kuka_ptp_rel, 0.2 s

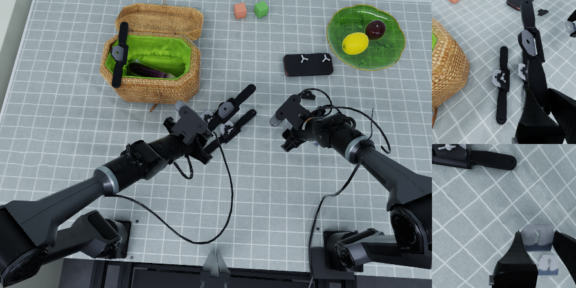R joints 21 93 -46 -1 27 -29, 310 -169 63, 36 14 -92, 74 -65 19, 44. L joints -40 75 -35 0 8 0, 259 75 130, 53 -47 -71, -66 -75 0, 24. Camera -4 32 878, 30 1 -95, 5 -100 0

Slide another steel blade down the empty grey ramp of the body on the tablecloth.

R: PTP_REL {A1 2.70, A2 -1.87, A3 3.95, A4 -0.40, A5 -5.13, A6 3.92}
R: GRIP(39.3)
L: PTP_REL {A1 -2.69, A2 2.28, A3 0.64, A4 -2.35, A5 -2.72, A6 1.93}
L: GRIP(0.4)
